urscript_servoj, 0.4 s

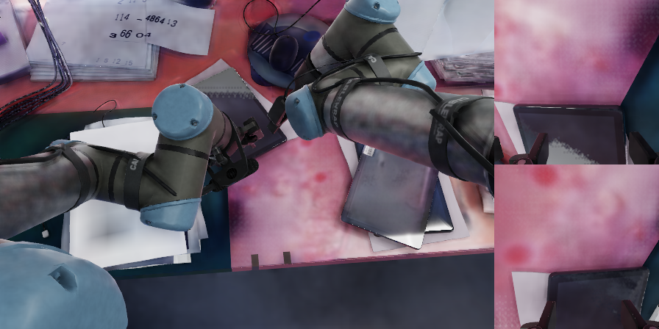R joints -62 -110 -114 -40 114 -188, 502 -73 81, -12 40 -91, -57 72 39, 61. L joints -103 -99 -134 -16 82 141, 439 27 74, 29 -21 -93, -36 88 -31, 74. Camera 19 11 826, 46 -1 -89, -2 -100 0
servoj([-1.0901, -1.9154, -1.9835, -0.7036, 1.9813, -3.2784]) # right
rq_move(78) # right
servoj([-1.8002, -1.7348, -2.3333, -0.2746, 1.4377, 2.4590]) # left
rq_move(41) # left

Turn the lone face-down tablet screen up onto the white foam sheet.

servoj([-1.0876, -1.9544, -1.9497, -0.7489, 1.9781, -3.2761]) # right
rq_move(80) # right
servoj([-1.7938, -1.7897, -2.3013, -0.2787, 1.4078, 2.4553]) # left
rq_move(42) # left
